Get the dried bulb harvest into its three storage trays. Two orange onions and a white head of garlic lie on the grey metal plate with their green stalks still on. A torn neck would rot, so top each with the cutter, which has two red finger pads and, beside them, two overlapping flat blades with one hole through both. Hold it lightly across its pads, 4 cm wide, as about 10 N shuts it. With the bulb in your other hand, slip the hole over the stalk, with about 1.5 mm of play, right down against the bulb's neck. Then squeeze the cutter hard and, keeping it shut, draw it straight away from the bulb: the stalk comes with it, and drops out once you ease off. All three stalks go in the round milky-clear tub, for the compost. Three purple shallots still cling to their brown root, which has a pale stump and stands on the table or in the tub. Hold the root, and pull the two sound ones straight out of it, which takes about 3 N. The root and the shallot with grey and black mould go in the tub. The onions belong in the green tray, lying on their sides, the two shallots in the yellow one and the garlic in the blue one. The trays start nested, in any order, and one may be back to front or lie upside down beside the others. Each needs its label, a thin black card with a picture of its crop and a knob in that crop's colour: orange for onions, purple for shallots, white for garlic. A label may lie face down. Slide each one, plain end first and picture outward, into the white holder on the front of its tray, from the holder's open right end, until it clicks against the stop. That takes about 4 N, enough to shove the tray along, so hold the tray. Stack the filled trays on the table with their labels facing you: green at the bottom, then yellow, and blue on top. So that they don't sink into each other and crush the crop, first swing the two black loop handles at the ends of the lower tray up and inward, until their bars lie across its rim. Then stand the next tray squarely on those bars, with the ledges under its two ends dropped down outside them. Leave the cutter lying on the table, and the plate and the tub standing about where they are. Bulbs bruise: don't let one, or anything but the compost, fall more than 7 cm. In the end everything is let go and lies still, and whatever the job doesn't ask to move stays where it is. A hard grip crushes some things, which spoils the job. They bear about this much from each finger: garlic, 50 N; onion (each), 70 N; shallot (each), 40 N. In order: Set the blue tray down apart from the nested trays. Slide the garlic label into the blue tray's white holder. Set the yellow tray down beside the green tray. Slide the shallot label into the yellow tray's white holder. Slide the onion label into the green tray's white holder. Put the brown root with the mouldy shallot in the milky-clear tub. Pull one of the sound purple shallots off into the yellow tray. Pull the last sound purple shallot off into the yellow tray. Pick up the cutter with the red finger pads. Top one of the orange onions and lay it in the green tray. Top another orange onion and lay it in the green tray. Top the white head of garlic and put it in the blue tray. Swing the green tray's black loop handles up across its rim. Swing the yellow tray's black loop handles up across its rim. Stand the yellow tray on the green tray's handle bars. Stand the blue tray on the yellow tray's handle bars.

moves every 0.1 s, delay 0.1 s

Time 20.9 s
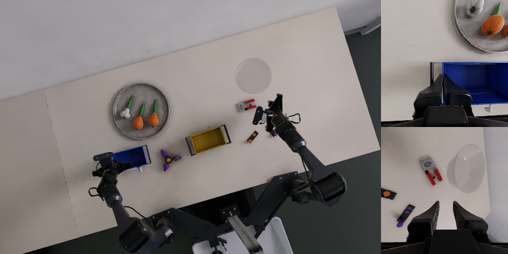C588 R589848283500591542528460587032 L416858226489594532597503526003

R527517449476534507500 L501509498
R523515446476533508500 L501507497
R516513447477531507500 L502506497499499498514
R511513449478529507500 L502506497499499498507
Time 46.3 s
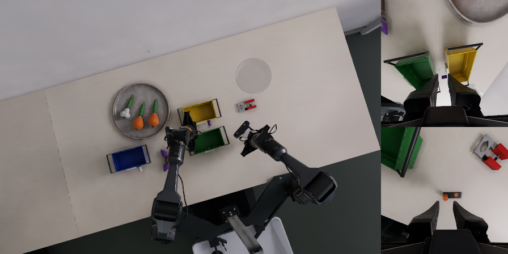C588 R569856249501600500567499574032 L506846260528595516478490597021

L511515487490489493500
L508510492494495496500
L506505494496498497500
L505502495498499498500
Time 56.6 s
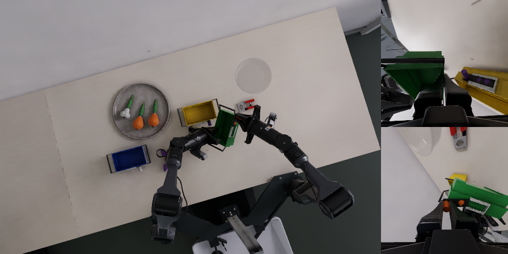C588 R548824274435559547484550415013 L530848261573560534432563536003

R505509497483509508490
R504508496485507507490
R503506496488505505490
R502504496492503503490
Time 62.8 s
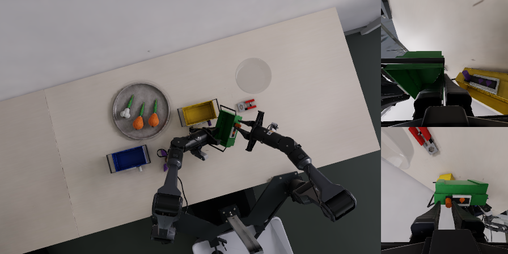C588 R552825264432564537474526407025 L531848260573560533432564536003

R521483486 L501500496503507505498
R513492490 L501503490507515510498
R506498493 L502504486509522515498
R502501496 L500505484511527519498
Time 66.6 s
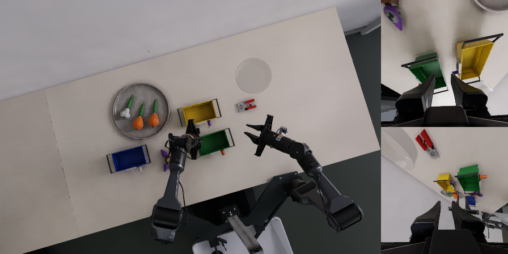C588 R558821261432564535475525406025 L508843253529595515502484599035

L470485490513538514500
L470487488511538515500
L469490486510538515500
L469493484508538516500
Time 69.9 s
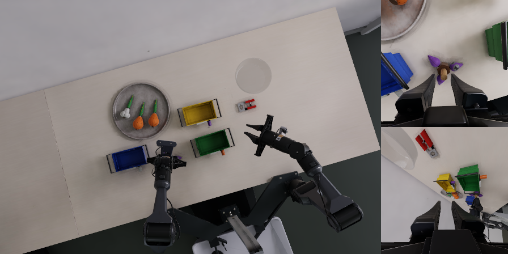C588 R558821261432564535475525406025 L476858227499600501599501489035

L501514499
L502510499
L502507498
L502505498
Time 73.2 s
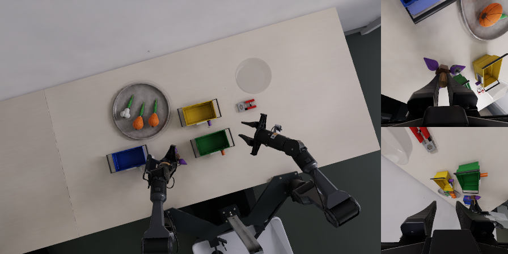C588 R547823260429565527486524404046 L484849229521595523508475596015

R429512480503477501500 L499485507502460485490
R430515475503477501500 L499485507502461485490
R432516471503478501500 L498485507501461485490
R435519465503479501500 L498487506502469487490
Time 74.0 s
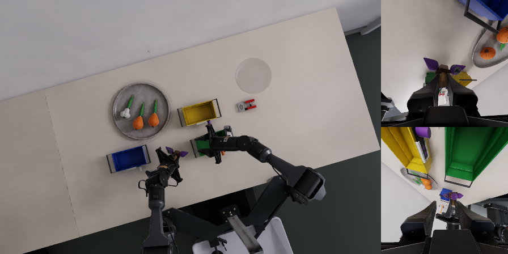C588 R504837242423564494531528409046 L484845231524590536444483581015

R474512481502493501500 L497493502503498500490
R486505490502497501500 L497493502503499501490
R493500497 L497493502503499501490
R497498499 L498495502
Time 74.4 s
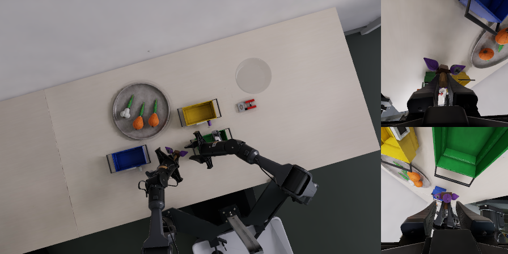C588 R498840237424564489536528411046 L484844231524590537442482580015

R498498499 L498497501
R498498499
R498498498
R499499499
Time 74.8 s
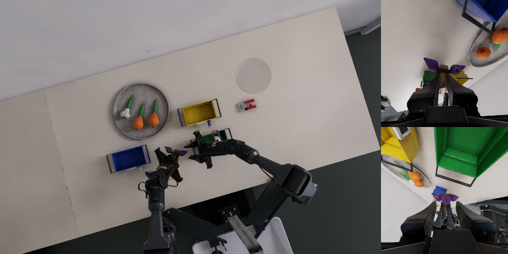C588 R498840237424564490536529411046 L484843232524589539442481579015

R499499499
hold
hold
hold
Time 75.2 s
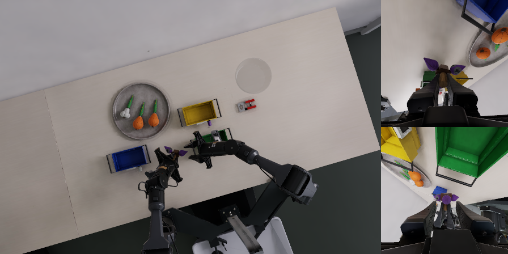C588 R498840237423564490536530412046 L484843232523589539442481579015

R497501498499499501500
R494502497
R488507496
R484512495499499501500
R484513496
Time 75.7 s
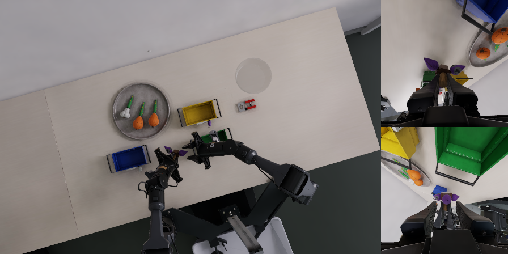C588 R495841236423562489536530412046 L484843232523589539442481579015

R485513498
R489510499
R492507500
R496504500
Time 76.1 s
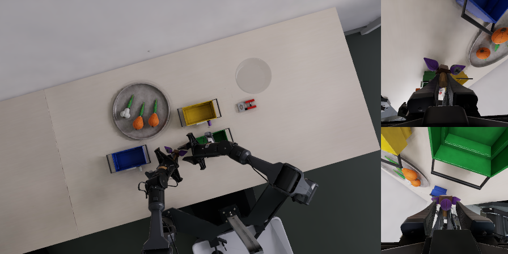C588 R491845235422562489537530412046 L484843232523589539442481579015

R498502500
hold
hold
R499502500500500500474
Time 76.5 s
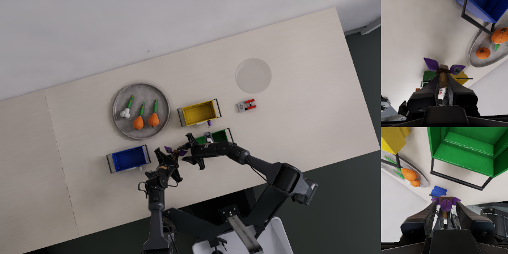C588 R490845235422562489536530412046 L484843232523589539442481579015

R500501500500500500474
R500501500500500500488
R500501500500500500495
R500501500500500500495
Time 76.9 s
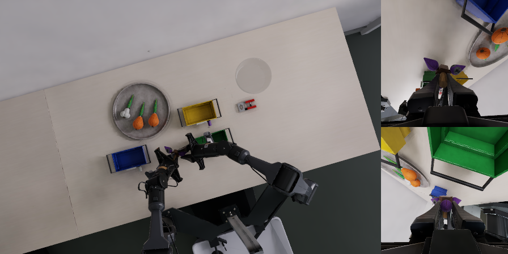C588 R490845235422562489536530412026 L484843232523589539442481579015

R500501500500500500495
R500501500500500500505
hold
R502500503 L499502500
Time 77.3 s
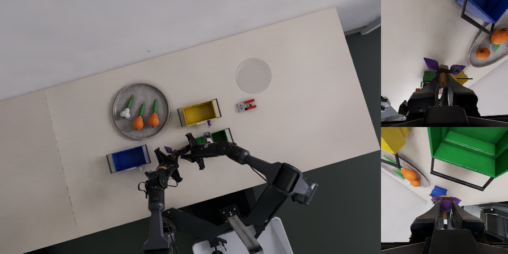C588 R490845235422562489536530412026 L484843232523589539442481579015

R503500506500501500500 L497503499499501501490
R503500507501501499500 L496504498
R504500507 L495505498499500502490
R504499509501502499500 L494506498
R504499510 L493506498
R505499511 L492507497498500502490
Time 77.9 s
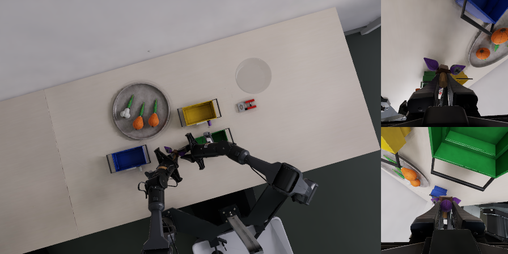C588 R490845235422562489537530412026 L484843232523589539442481579015

R505499512501503500500 L491507497498500503490
R506499513501503500500 L490508496498500503490
R507499514502503499500 L489509496498500503490
R507499515502504499500 L488509496498500504490
R508499516501504499500 L488510495498500504490
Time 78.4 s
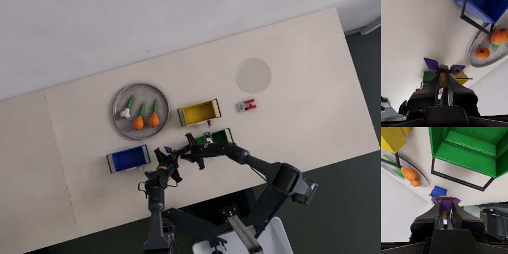C588 R490845235422562489537530412026 L483843232523589539442481579015

R507498515501504500500 L488510495497500503490
R507498515501504500500 L489509496498500503490
R507498513501503500500 L495507496
R505498507 L499505498
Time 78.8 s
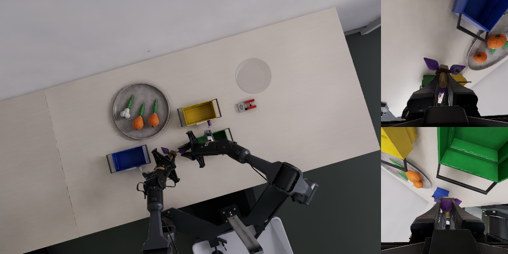C588 R491846239422563493534532412026 L480845230520590538442480579015

R504498503 L499504499
R504498502 L499504500
R503498502 L499503500
R502497501 L500502500
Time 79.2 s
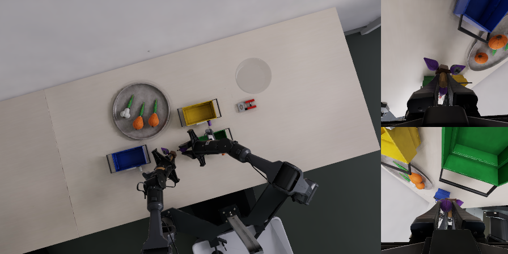C588 R492846240422563493534532411026 L480846230520591537443480580015

R501497500
R500498499
hold
hold
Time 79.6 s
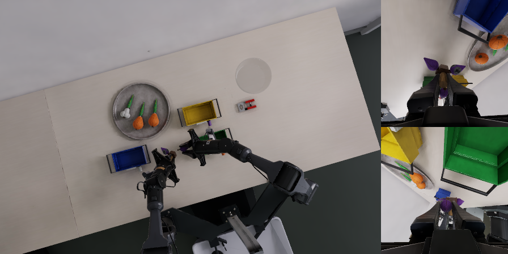C588 R492845240422562493533532411026 L480846230520591537443480580015

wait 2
R497492501504497501500 L497500504499496497490
R494484503508493502500 L494499508499492495490
R490471508518487504500 L487496519498484489490
R486459513526481506500 L483493529499478483490
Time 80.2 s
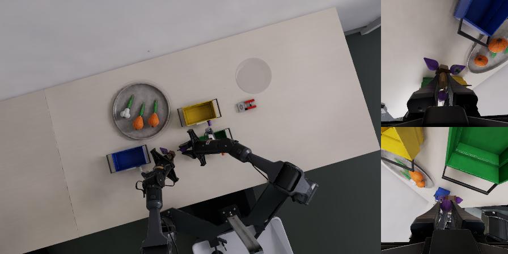C588 R491842240422562492539538416026 L477847232520591537437483576015

R487459517532478505500 L482489537499473478490
R489463519535477503500 L484487540500472475490
R493473522536478499500 L487484544501473473490
R496480524537478497500 L489482546503474472490
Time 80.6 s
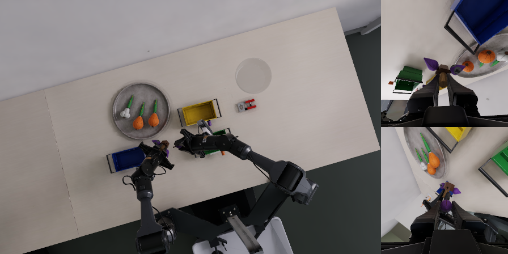C588 R487830245421561493554565447026 L470845245528585544415500553015

R499491528537479493500 L492478548504476470490
R501500532536479491500 L495474550506477468490
R505511536535480487500 L499469550507479467490
R508517539535481485500 L502466549508481466490
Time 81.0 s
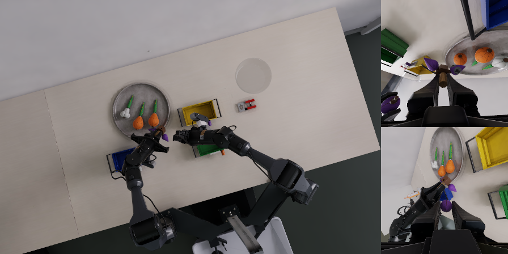C588 R487827254427569499568572490026 L467840261539572557408526529015

R512524542534482482500 L506463544508483466490
R515529544533482479500 L508461540508485465490
R521535546531482476500 L510465530507489471490
R525539547530483474500 L510470521506493477490
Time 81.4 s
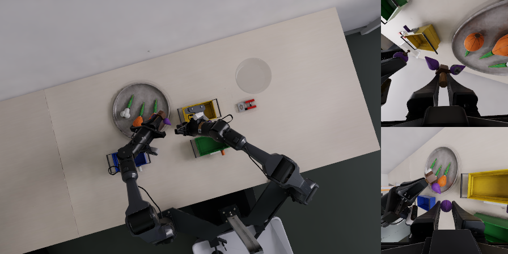C588 R492836267443581511580553528026 L468831274548553570417554515015

R527543543525485475500 L507479512504497486490
R526545538521486477500 L506485506503499492490
R517544526514490484500 L505488503502500495490
R508542517509494491500 L504489503502500496490
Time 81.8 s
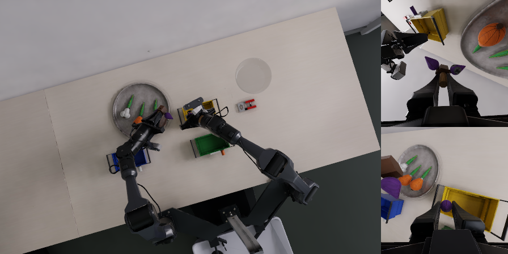C588 R502850278463590523584522550026 L469829277549548573422561513015

R501536510505497497500 L504489502502500496490
R497532506504498500500 L504489502502500496490
R496523505503499501500 L503491502502500497490
R496515505503499501500 L502492502
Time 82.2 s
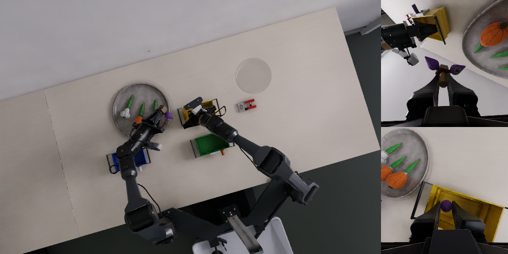C588 R503861279466591524583518552026 L470828277550546573423563513015

R496508504 L501495501
R496504504 L501497500
R497503503502499501514
R497504503502499501511
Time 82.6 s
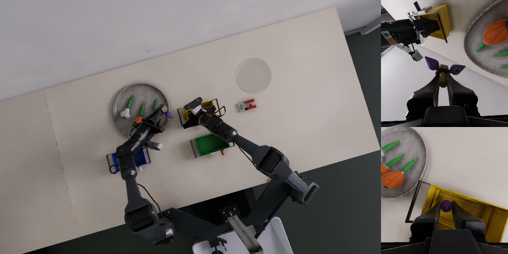C588 R503862280465590525583518552031 L470827277551545573424563514015

R497504503502499501505
R497503503
R498503502
R499502502
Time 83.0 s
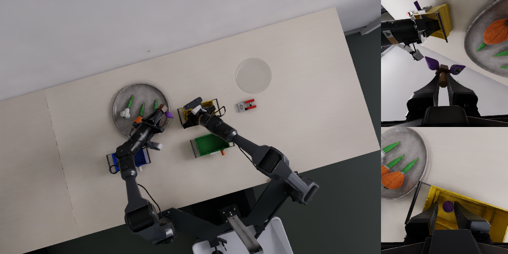C588 R502862280464590526583518553037 L470826277551545574424563514015

hold
hold
R501496499
R502492498
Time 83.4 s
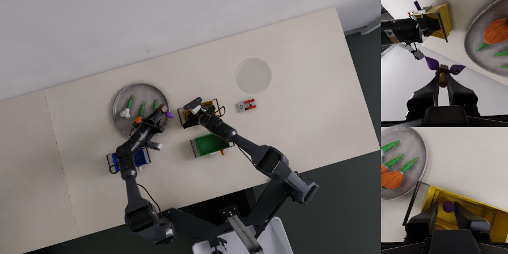C588 R502863280465590526583517553037 L470826277551545574424563514015

R505482496
R507470495
R505457491500501502500
R504451487499501503500
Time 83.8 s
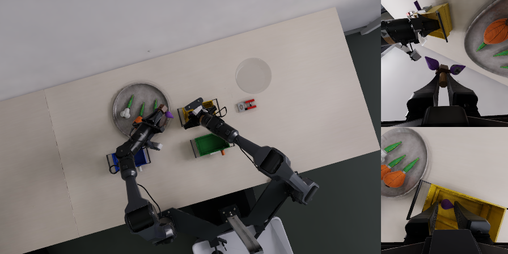C588 R504857279464590526583518553037 L470826277551545574424563514015

R495455475495505510510
R486460464491509517510
R476467456487514525500
R469469454486517531500
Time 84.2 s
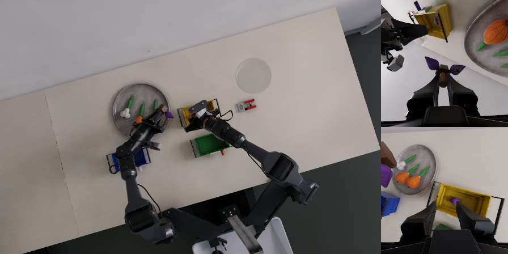C588 R502845272454585524583532546046 L470826277551545574424563514015

R468469461486520533500
R469468468486522533500
R473467478485523533500
R476467484485524532500
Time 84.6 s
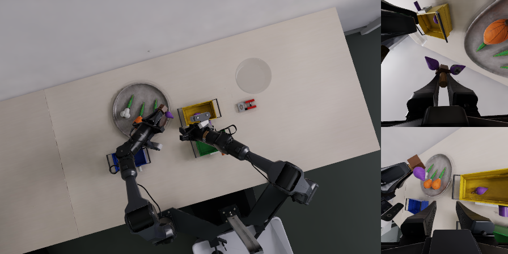C588 R493837260433569526574564520046 L470826277551545574424563514015

R479469491485524531500
R482470496486525531500
R485473501487526530500
R488475505487526530500
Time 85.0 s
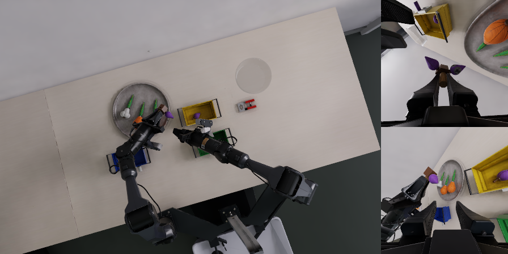C588 R487830259423550538551585492046 L470826277551545574424563514015

R492478509487527530500
R494484513487527529500
R498492514488527528500
R500496515488528528500
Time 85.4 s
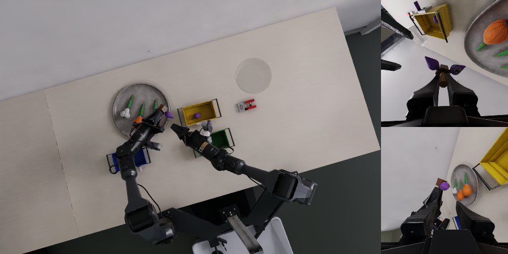C588 R484825264425531558516594470046 L470826277551545574424563514015

R500497516490526526500
R499497517492524525500
R497498516495517518500
R496498514496511512500
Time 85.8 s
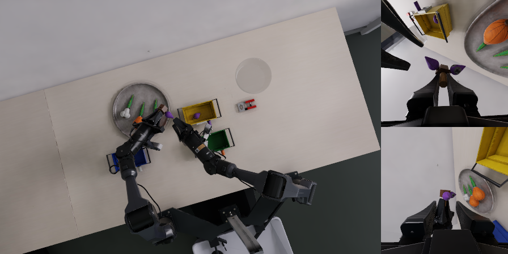C588 R485826270437519575483591462046 L470826277551545574424563514015

R495497507498506507500
R496496502498503505500
R497496499499501503500
R497496498
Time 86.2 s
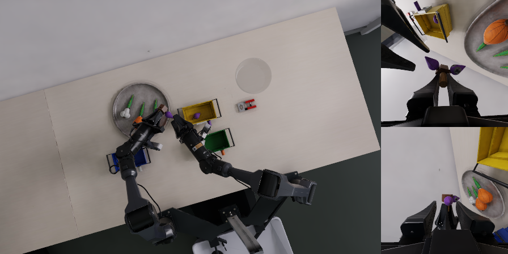C588 R484826272440518578478590462046 L470826277551545574424563514015

R497496497
R497496497
R497496498
R498497499
R499498499
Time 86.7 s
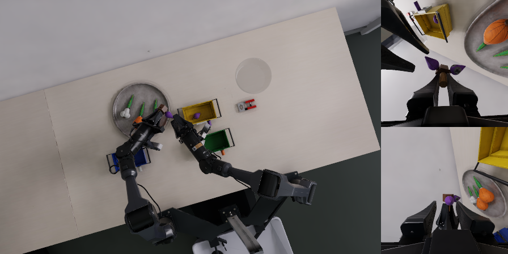C588 R484825272440517578476589462046 L470826277551545574424563514015

hold
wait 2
R500502495500500502500
R500505491500500503500
R497507493501500504500
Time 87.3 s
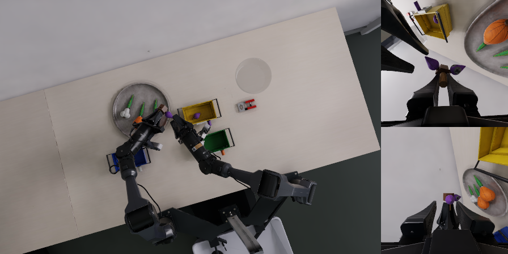C588 R483825271439516578473588461046 L470826277551545574424563514015

R495511496501500503500
R492511508
R488508517
R487503520
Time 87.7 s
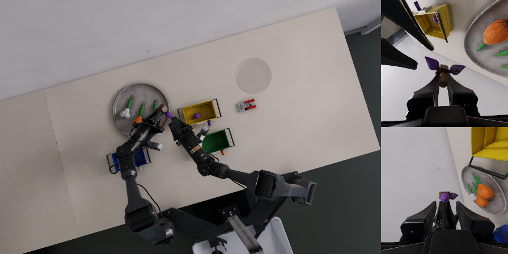C588 R480828270439514578470587461046 L470826277551545574424563514015

R489502522
R493503516
R495503511
R498503507
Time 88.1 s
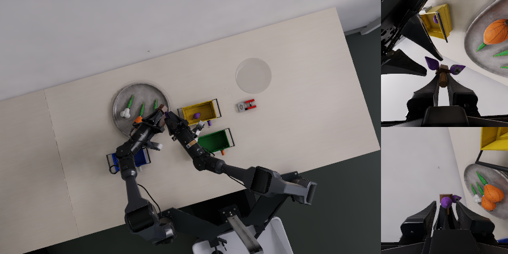C588 R477828275439513578469587462046 L470826277551545574424563514015

R500504505
R501503505
R502503505
R502503505501501498474
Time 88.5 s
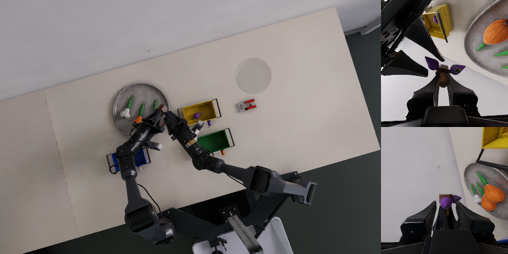C588 R477828275439513578470587462046 L470826277551545574424563514015

R502503505501501498474
R501502504500501498487
R501502503500501499495
R502502503500500500495
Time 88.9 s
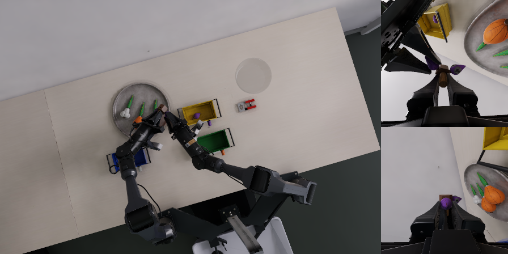C588 R477828276439513578471588462026 L470826277550545574424563514015

R502502503500500500495
R502502502500501500505
R502502502
R502503501 L495500501500499500490
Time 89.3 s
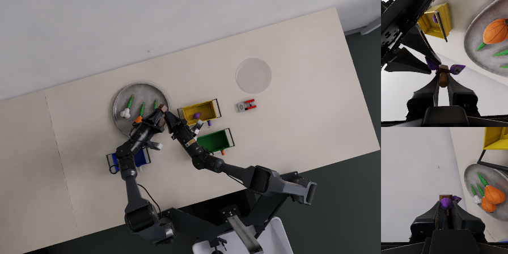C588 R476828276439513578471588463026 L470826277550545574424563514015

R502504501 L490499503500497501490
R503504501 L488499504500496501490
R503505500499501499500 L484498506500495502490
R503506500 L482498506501494502490
R503506499 L479498507501493502490
R503507499 L476497508501492503490
R504507499 L473497509501491503490
R504508499 L470497510501490503490
R504509498 L469496510502490503490
R504509498 L469496510502490503490
R504509498 L466495510502489504490
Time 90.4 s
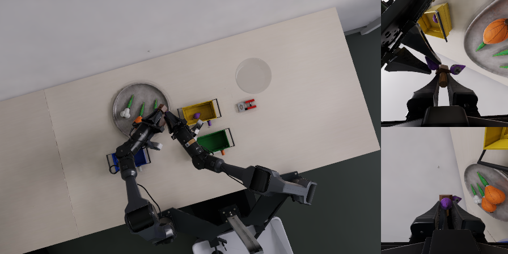C588 R476828276439513578471588462026 L470826277550545574424563514015

R504510498498502499500 L464495511502488504490
R504510498 L463495511502488504490
R504509498 L463495511502488504490
R504509498 L464495511502488504490
R504509498 L464495511502488504490
R504509498 L464495511502488504490
R504509498 L464495511502488504490
R504510498 L464495511502488504490
R504509498 L464495511502488504490
R504509498 L464495511502488504490
R504509498495497493500 L464495511502488504490
R504509499491494487500 L464495511502488504490
R504510498491494488500 L462495511502487504490
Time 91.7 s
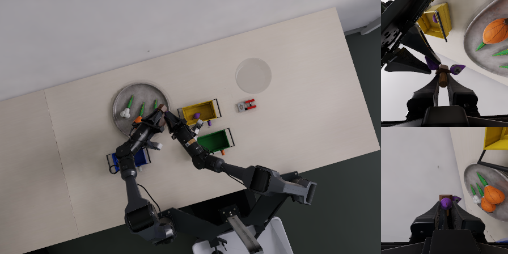C588 R476828276437518576476588460026 L469826277550545574423563513015

R504511497494497492500 L460494512502486504490
R504512497496499496500 L461494512502487504490
R504511498497500497500 L463494511502488503490
R504508499498501498500 L475494507502492502490
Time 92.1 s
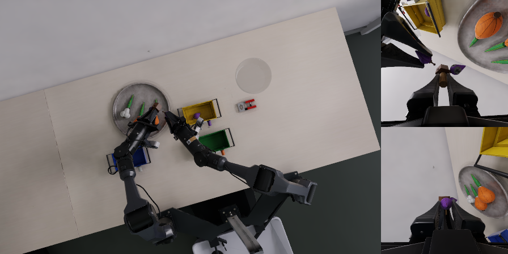C588 R478831277437526574482587454026 L460826280540546579420560506015

R500503496 L490497504501496501490
R498501493 L495498504
R497500493 L495498503
R497499494 L497498503
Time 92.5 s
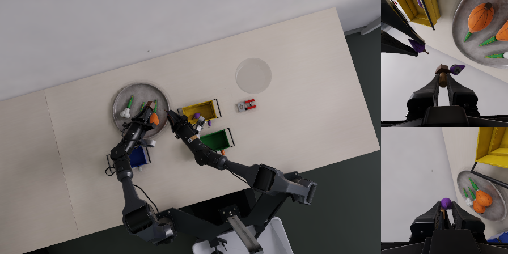C588 R479832277438527574482587454026 L458826280538546580420560504015

R498498496 L498498502
R498498496 L499499501
R499498498
hold
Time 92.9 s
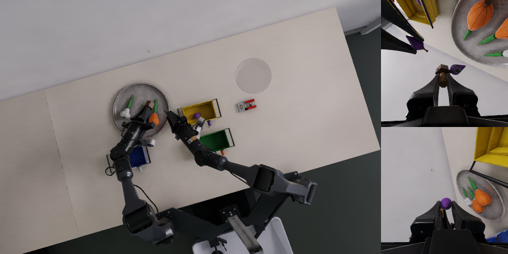C588 R478832276438527573483587454026 L457825281537546581419559503015

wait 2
R501492496501495498500
R501486491502491496500
R502478479505482491500
R504472473507475487500
